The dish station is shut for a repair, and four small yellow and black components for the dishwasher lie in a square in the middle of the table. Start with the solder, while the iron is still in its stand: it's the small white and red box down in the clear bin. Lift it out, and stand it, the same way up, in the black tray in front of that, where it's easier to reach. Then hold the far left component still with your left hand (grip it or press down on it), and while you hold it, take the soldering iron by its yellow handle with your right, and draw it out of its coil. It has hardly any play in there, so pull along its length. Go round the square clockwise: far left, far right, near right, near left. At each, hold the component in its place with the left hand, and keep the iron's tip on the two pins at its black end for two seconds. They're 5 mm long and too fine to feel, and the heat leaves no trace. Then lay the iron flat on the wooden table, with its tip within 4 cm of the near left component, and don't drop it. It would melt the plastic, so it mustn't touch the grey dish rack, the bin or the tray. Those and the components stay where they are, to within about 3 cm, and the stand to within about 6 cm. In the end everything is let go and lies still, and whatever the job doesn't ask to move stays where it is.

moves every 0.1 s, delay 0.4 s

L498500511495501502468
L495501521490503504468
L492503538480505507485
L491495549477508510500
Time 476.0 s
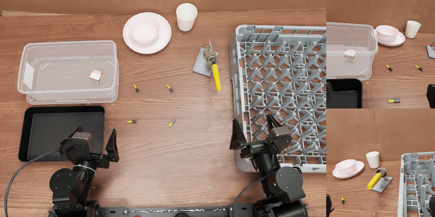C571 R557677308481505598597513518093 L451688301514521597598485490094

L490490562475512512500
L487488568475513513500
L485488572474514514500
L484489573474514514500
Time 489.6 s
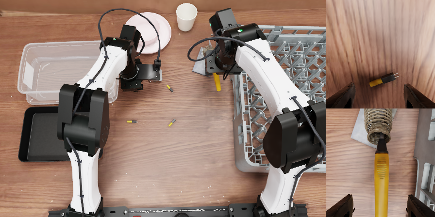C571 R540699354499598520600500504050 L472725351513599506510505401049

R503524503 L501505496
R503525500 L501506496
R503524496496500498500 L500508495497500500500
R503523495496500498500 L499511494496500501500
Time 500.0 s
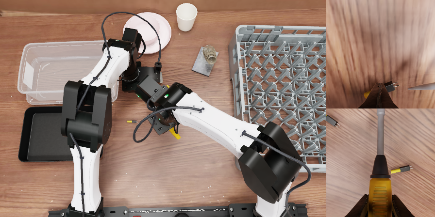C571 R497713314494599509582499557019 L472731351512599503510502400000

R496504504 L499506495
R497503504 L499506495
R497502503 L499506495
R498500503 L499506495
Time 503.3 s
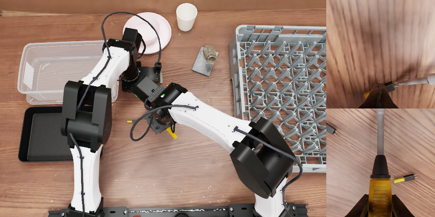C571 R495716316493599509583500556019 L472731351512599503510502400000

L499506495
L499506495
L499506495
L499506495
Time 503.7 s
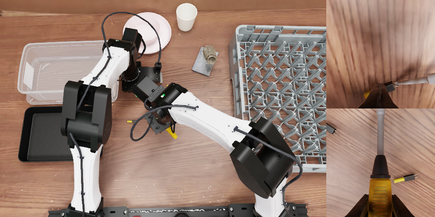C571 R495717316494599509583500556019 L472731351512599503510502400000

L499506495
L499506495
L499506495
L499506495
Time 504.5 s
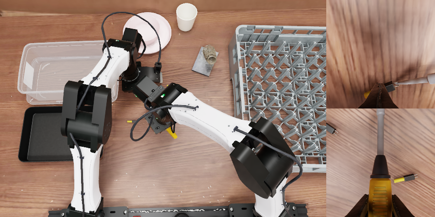C571 R495717316494599509583500556019 L472731351512599503510502400000

L499506495
R501493498 L500492499501500499500
R503487495 L500479503504500499500
R510478495500499500490 L502473504506500498500
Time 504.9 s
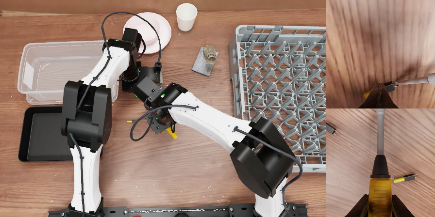C571 R495717316494599509583500556019 L472731351512599503510502400000

R515473496500498500490 L504467507508500498500
R529476502498496499490 L517465505507493495500
R540482508496492498490 L530464504507487493500
R546488511495490497490 L542465503506480490500
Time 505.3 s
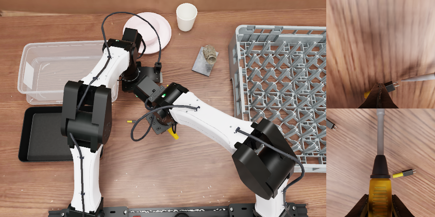C571 R497715314495600508583500556019 L472730351512599503510502400000

R545490510495487496490 L548467503505475488500
R540491507495486497490 L548469501503473487500
R536491507495486498490 L547470501502473486500
R530492508496487499490 L543474502503478488500
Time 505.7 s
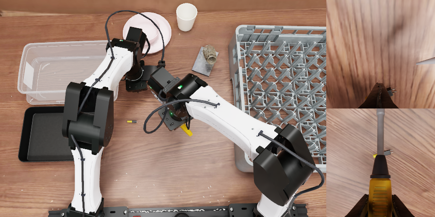C571 R508707315498600505583499556019 L478728351513599506514504401000

R526493509497488499490 L539478503503483490500
R516498511499490500490 L531484504502488492500
R510502513500491500490 L524490505502492494500
R502505513501493501490 L516493508503494494500
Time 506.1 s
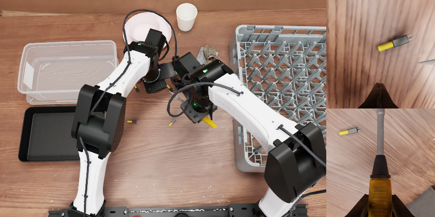C571 R524704318503600498578499562019 L492727350518598511535504406000

R499508511500495500490 L511496508503496495500
R496508509500496500490 L507493507502497496500
R496508508500497500490 L504492503501498497500
R496508508 L504491503501498497500
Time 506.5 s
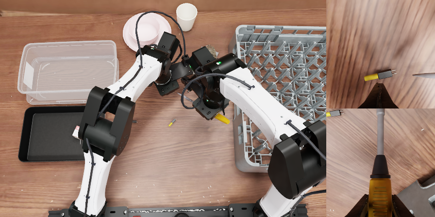C571 R531704319504600494574500568019 L501727349521597514544503410000

R496508507 L504489504501498497500
R497508507 L504489503501499497500
R497508507 L504489504502499496500
R497506506 L505489504502499497500
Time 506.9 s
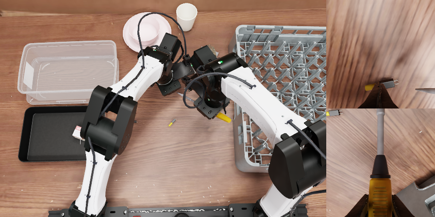C571 R531704320504600495572500569019 L502728350521597515545504411000

R497501505 L504489503502499497500
R498499504 L503489504502499497500
R499499502 L503490504
L502490504
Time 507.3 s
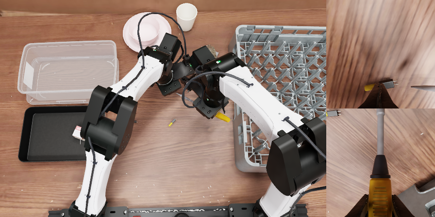C571 R531706320505600494571501570019 L502728350522596515546503411000

L501490504
L500491503
L500492503
L500495502
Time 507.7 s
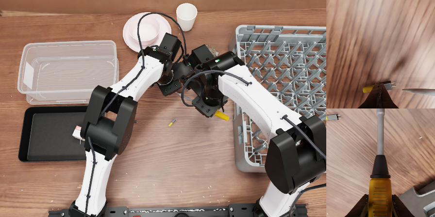C571 R530706321504600495571501570019 L503728350523596514547502412000

hold
hold
hold
R499502501 L497503499499500502500
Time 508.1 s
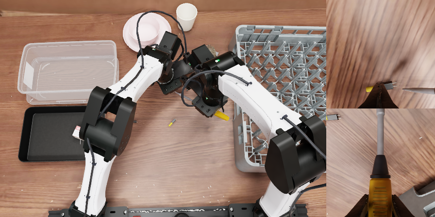C571 R530706321504600495571501571019 L504726351525596516547503412000

R499504502 L495505498498500503500
R499506503 L495509497497500503500
R498507503 L495514496497500504500
R499506502500499500490 L496519495496500504500
R499506502 L495524493495500504500
R500505500 L494527493494500504500
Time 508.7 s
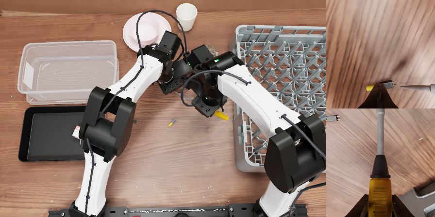C571 R530707322504600495571501571019 L504725351524596516547503412000

R500505500 L493529492494500505500
R500503499 L494528492494500505500
R501503498 L494525493494500504500
R501501499 L494523494495500504500
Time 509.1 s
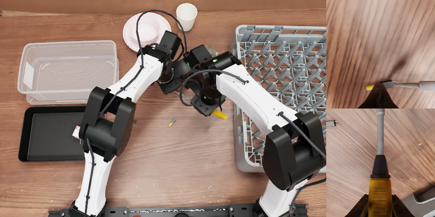C571 R529709323504600496571500571019 L504725351524596516547503412000

R501501498 L494523494495500504500
R501501498 L495522494495500504500
R501501498 L495522494495500504500
R501501498 L495519494496500504500
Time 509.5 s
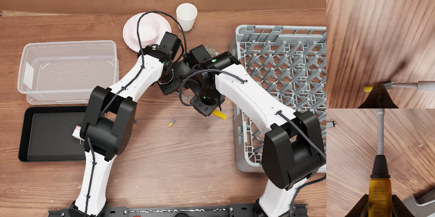C571 R529710323504600495571501571019 L503727351524596515547502412000

R501501498 L496510497
R501501498 L496508498
R501501498 L496508498
R501501498 L497508498
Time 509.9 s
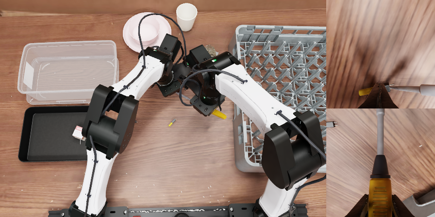C571 R529710323504600495570501571019 L503730350523597512547500412000

R501501498 L497508497
R501501498 L497507497
L497507497
L497507497
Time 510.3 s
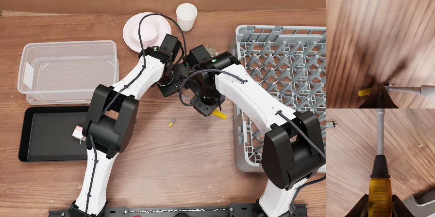C571 R529710323504600495570501571019 L503731350522597512547500412000

L497507497
L497507497
L497507498
L497507497
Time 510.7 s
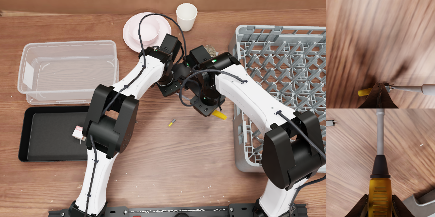C571 R529710323504600495570501571019 L503731350522597512547500412000

L497507497
L497507498
L497507497
L497507498
L497507497
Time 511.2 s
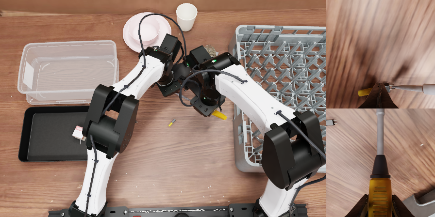C571 R529710323504600495570501571019 L503731350522597512547500412000

L497507497
L497507497
L497507497
L497507497
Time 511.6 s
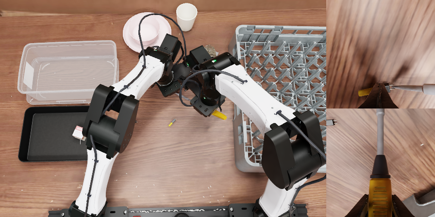C571 R529710323504600495570501571019 L503731350522597512547500412000

L497507497
L497507497
L497507497
L497507497
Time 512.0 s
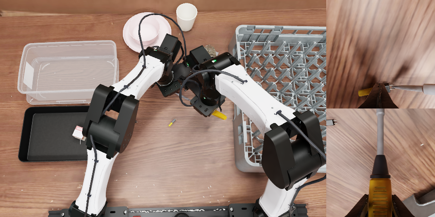C571 R529710323504600495570501571019 L503731350522597512547500412000

L497507497
L497507497
L497507497
L497507497
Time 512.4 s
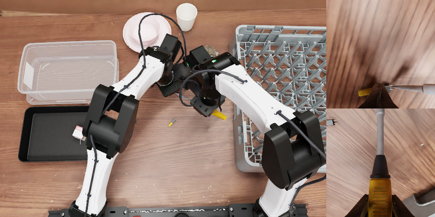C571 R529710323504600495570501571019 L503731350522597512547500412000

L497507497
R501494499 L499494501502500500500
R502489498 L500480504505500499500
R504481494 L501474504506500498500
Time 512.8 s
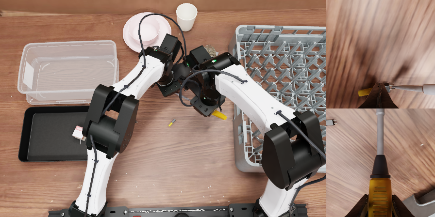C571 R529710323504600495570501571019 L503731350522597512547500412000

R505472491 L501468504507500497500
R505472481503500502490 L502467489507500497500
R504479471504500502490 L504466475506501497500
R504488462 L506466460505501496500
R502494460 L509468453504501496500
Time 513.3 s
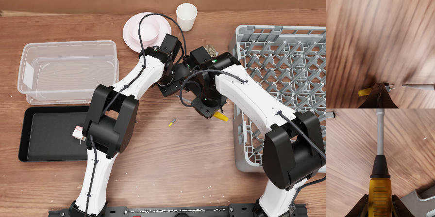C571 R531708320506600492570502571019 L502730350521597513547501412000

R500495464 L509472452503500496500
R500496467 L507476456503499496500
R498498472501503501490 L506483462503498496500
R497501476501503501490 L505488466503498496500
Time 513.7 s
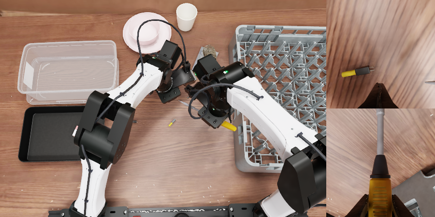C571 R534703310505600494570501572019 L502727341522597514546503411000

R495506484501503501490 L505493474503498497500
R494510490501503502490 L504497479503499497500
R493510496501502502490 L503497488503499497500
R494508498 L502496492503499497500
